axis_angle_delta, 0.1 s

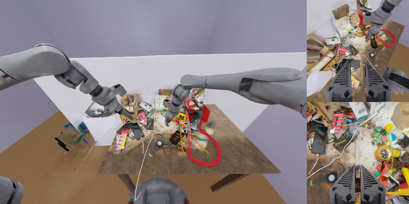R 547 -90 95, 17 12 -98, 58 -82 0, 19. L 460 182 273, 27 -37 -89, -80 -60 0, 59. Base. Camera 54 26 663, 82 0 -58, -1 -100 -2

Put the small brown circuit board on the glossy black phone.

right position: -0.3 4.1 2.5; rotation: 0.33 -0.47 -0.82 0.7; gripper: 1.6
left position: -2.2 3.5 2.2; rotation: 0.69 0.68 -0.25 2.7; gripper: 6.0
